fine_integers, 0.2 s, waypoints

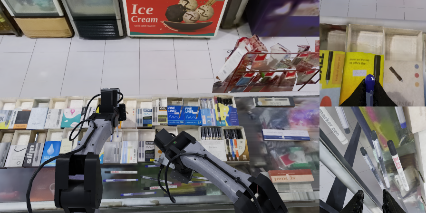R 215 -68 92, -8 -20 -98, 90 -43 1, 22. L 495 210 81, 60 3 -80, 4 -100 0, 8. Camera 40 48 934, 48 -3 -88, -4 -100 1
21522,-6786,9226,25391,16032,-2683,2224,49522,21014,8083,-29646,-553,-9917,809

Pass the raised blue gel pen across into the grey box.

21008,-6426,8162,23337,18545,-1899,2148,49797,21020,8281,-29592,-554,-10121,0
